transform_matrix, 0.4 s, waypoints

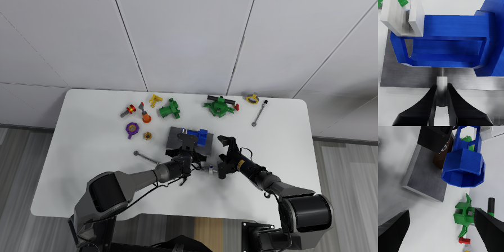R 328 -160 82, 64 51 -58, 60 15 79, 88. L 316 -21 45, 49 -5 -87, -12 -99 -1, 14. Camera 58 -45 958, 38 3 -92, 5 -100 -1
right matrix: -0.483 0.599 0.639 0.328 0.850 0.146 0.506 -0.160 0.210 0.788 -0.579 0.082; gripper: 0.088
left matrix: 0.865 -0.121 0.487 0.316 -0.110 -0.993 -0.051 -0.021 0.489 -0.009 -0.872 0.045; gripper: 0.014

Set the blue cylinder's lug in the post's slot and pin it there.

right matrix: -0.483 0.599 0.639 0.329 0.850 0.146 0.506 -0.160 0.210 0.787 -0.580 0.082; gripper: 0.089
left matrix: 0.863 -0.131 0.489 0.327 -0.117 -0.991 -0.058 -0.023 0.492 -0.007 -0.871 0.046; gripper: 0.000
